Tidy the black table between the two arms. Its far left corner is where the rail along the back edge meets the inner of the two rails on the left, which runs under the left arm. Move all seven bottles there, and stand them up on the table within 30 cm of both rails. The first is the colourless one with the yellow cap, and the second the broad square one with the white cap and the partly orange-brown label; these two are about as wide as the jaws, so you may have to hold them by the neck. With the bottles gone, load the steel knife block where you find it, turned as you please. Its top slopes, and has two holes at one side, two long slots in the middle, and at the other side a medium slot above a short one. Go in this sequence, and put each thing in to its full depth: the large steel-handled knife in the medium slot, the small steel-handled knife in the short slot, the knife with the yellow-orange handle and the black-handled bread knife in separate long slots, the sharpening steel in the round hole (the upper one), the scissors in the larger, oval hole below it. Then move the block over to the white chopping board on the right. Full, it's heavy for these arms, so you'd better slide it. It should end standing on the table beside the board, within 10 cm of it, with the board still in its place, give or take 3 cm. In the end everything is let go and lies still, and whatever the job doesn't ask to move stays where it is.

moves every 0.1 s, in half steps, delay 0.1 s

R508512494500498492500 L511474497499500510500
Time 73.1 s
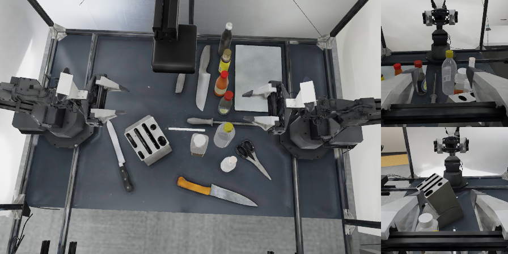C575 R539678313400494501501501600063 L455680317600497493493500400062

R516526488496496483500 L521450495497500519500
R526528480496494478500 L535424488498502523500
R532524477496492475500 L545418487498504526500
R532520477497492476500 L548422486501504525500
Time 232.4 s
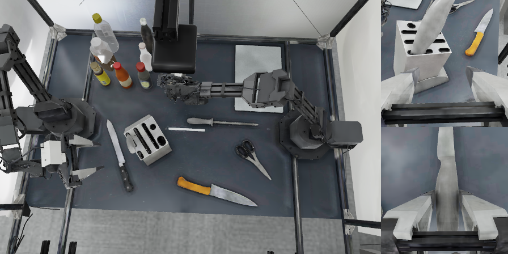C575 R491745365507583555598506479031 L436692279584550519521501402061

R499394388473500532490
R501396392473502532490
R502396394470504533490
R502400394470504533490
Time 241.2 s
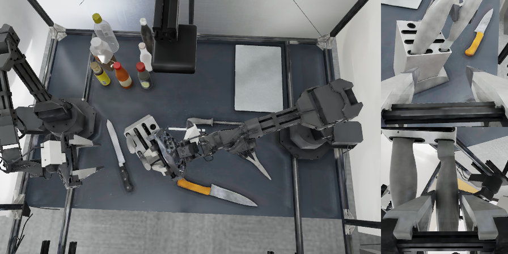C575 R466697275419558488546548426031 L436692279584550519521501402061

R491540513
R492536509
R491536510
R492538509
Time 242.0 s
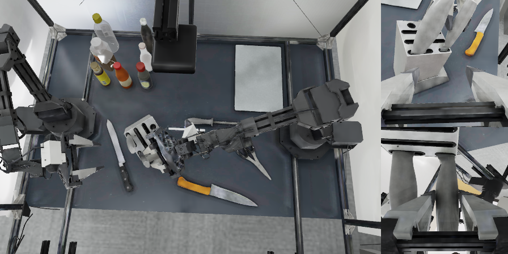C575 R465702278419557488546549426031 L436692279584550519521501402061

R496528504
R497524503
R496524504
R499520501
R499514501
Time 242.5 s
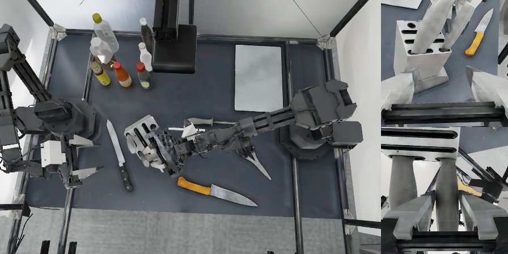C575 R465703278420558488546548426031 L436692279584550519521501402061

R500508500
R500508500
R500510497
R501508499
R501508499501500499514
R501508499501500499506
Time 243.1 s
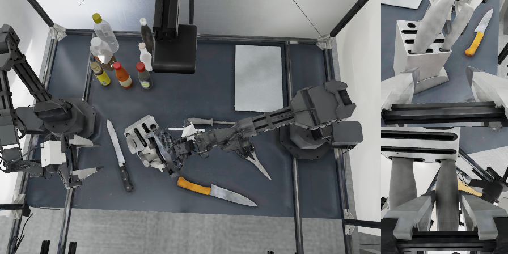C575 R464704278420558488546548425031 L436692279584550519521501402061

R501506501
R500494497
R500490497
R500492497
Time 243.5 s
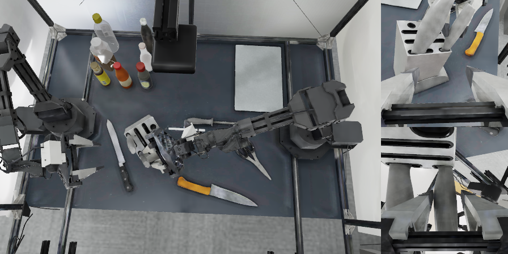C575 R464706279420559489547548426037 L436692279584550519521501402061

R500490497
R501492499
R500494500
R521480503
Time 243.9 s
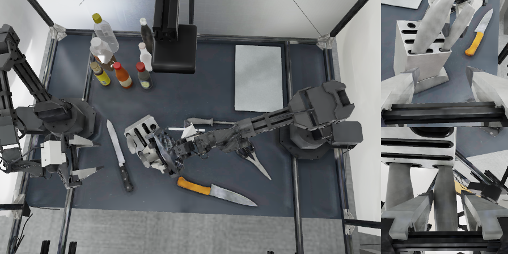C575 R464706278420559489546548426037 L436692279584550519521501402061

R543464504
R558450504503494503500
R564452504506490503500
R552468502514480505500
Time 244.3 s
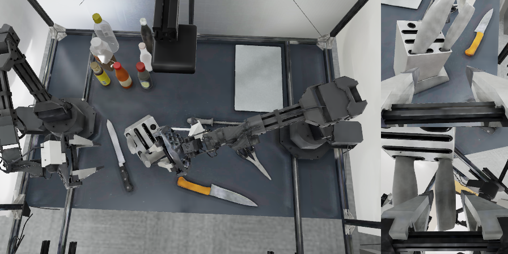C575 R471701279420559488548549427037 L436692279584550519521501402061

R538488500520472508500
R531498499524466509500
R527500503525466512500
R524498506523468510500
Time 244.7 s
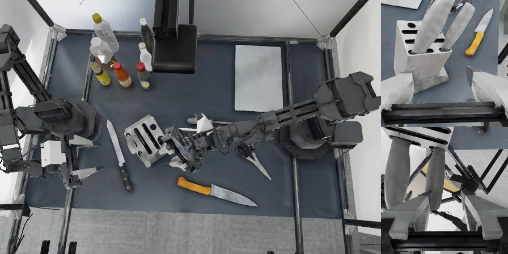C575 R478699277421558481557559443037 L436692279584550519521501402061

R524500509522470509500
R524500506522470509500
R524500506523468510500
R522500506522472509500
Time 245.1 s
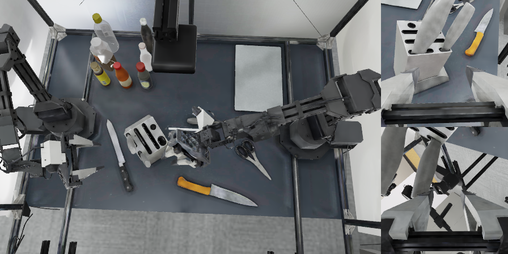C575 R484699276423557472563572471037 L436692279584550519521501402061

R520502508517476505500
R517502508514480505500
R516502506514482505500
R515502508514482505500
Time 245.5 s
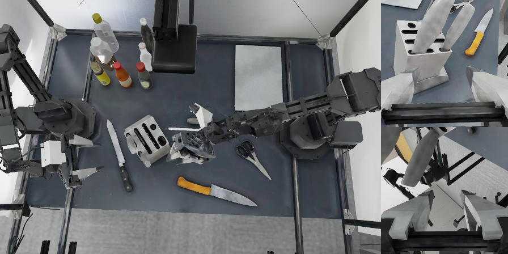C575 R488699276425557466563577491037 L436692279584550519521501402061

R515502508514480505500
R510502509510486504500
R503502511504496501500
R499502510
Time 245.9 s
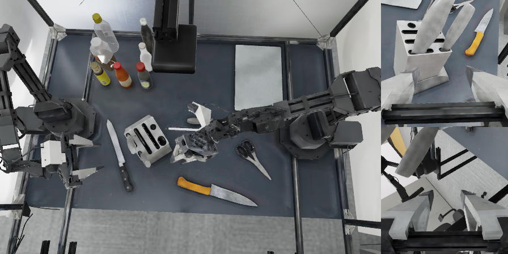C575 R490699276428558462561579504037 L436692279584550519521501402061

R499502510
R499502510
R499502510
R498500509
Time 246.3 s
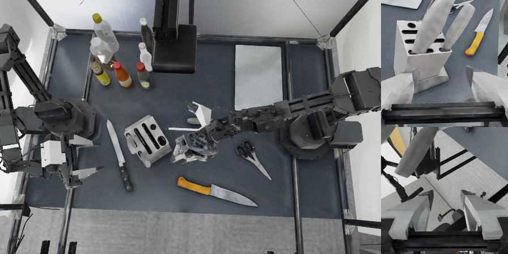C575 R490699276428558462561579504037 L436692279584550519521501402061

R499500504
hold
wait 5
R510502498510486504500
R518500495520474508500
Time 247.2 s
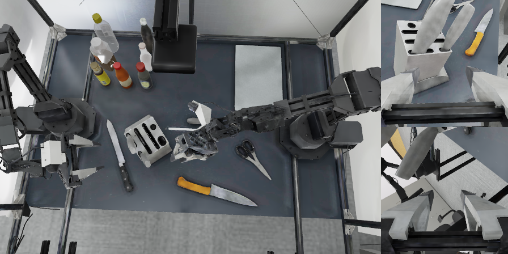C575 R490699277428558463561579504037 L436692279584550519521501402061

R525502496524466509500
R528502496524466509500
R528506496526466507500
R529504494526464507500
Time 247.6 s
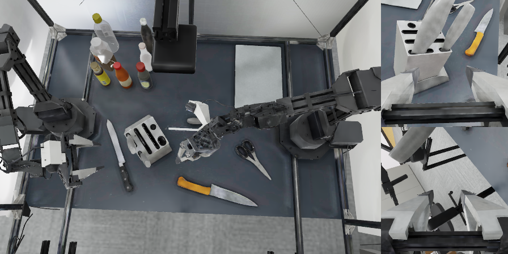C575 R494699276432560458552580530037 L436692279584550519521501402061

R529504494526464507500
R529506494526464507500
R529506494526464507500
R529506494526464507500
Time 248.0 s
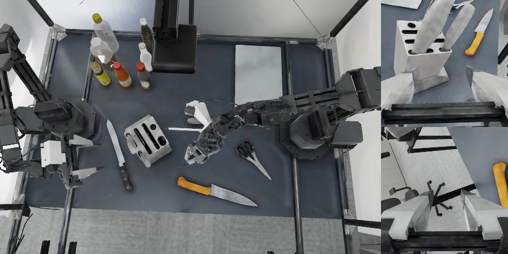C575 R499700275438564454541576551037 L436692279584550519521501402061

R525506496524464509500
R522506496524462509500
R520508496523462510500
R518506495523462510500
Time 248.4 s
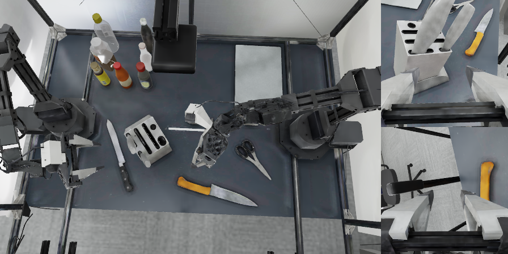C575 R504702275447569451520567572037 L436692279584550519521501402061

R515504492522462512500
R511502491522462512500
R507504493519462512500
R504506493519460512500
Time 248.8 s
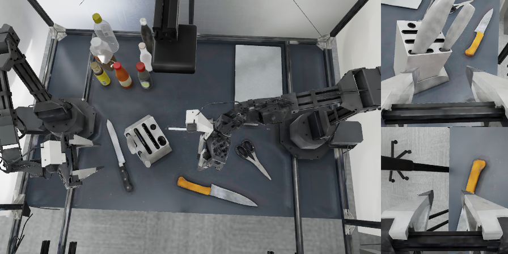C575 R508703274454573449497556583037 L436692279584550519521501402061

R502512491519460509500
R501512493519462509500
R502514491519462509500
R504514490520460510500
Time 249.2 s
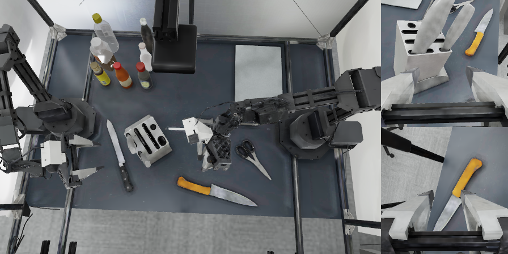C575 R509704274461576448475545586037 L436692279584550519521501402061

R502512491519460512504
R504514487519458509500
R505512486519460509500
R506512481519458509500
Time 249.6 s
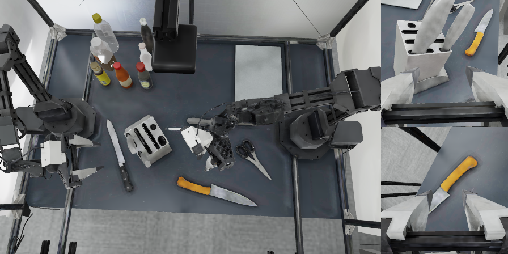C575 R511707274468581450449530581040 L436692279584550519521501402061

R508512480519458509500
R506514481519458509500
R506514484519458509500
R506514484519458509500
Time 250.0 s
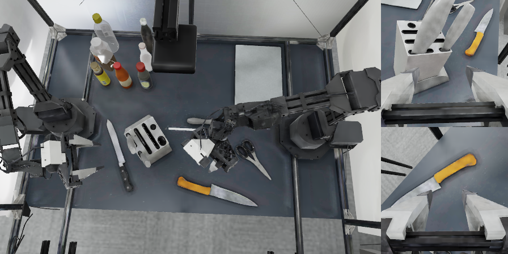C575 R512709273475585454429516568040 L436692279584550519521501402061

R506514484519458509500
R508514483519458509500
R508512480519458509505
R508514483520460510505
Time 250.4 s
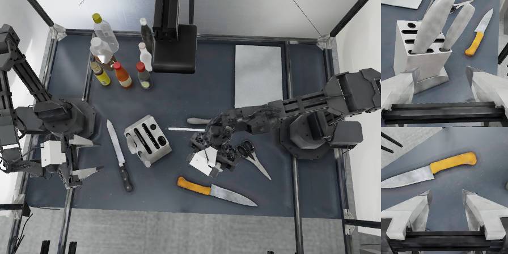C575 R514711273481589459413503549041 L436692279584550519521501402061

R508514483520460510500
R508514483519458509500
R508514483519458509500
R506516484519458509500
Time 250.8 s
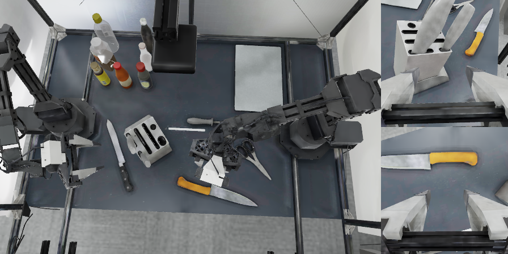C575 R515713272483593466405493529044 L436692279584550519521501402061

R505514483519458509500
R508514483519460509500
R506514481520460510500
R508514483520458510500
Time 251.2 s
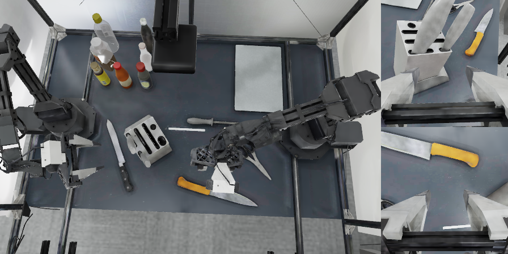C575 R517715271484596475401484500044 L436692279584550519521501402061

R508516483519458509505
R511520485520460508505
R512522487520460508500
R513522485520458508500
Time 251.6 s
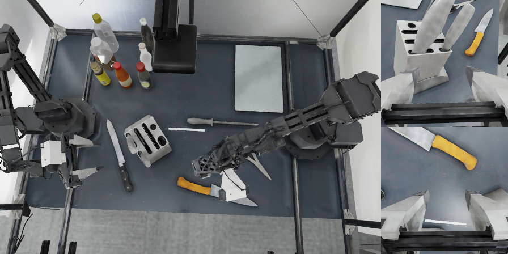C575 R518716270482597483406478473049 L436692279584550519521501402061

R513526485520458508500
R513524485522460509500
R511528483523460507500
R510530480522458506500
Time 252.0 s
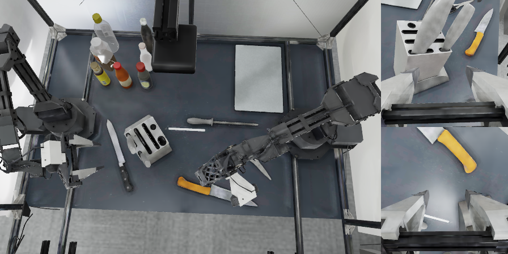C575 R519719269479597491418477448049 L436692279584550519521501402061

R507536474522458506500
R507542474523460505500
R503548470524460503500
R500554467524458503500
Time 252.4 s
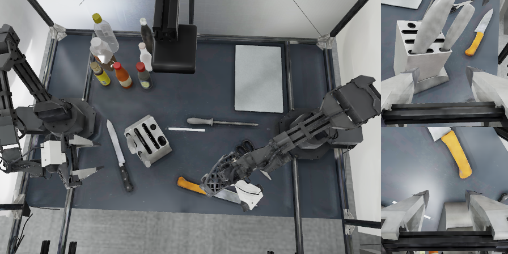C575 R519723266475597498434481427049 L436692279584550519521501402061

R498558463524458503500
R497560462524458503500
R497558462524460503500
R497552465521464503500
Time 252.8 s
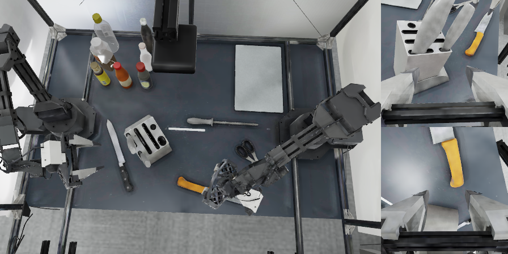C575 R517731260471596505455491411049 L436692279584550519521501402061

R497540473516474501500
R498536482508484500500
R494532489506492500500
R494530492503494500500
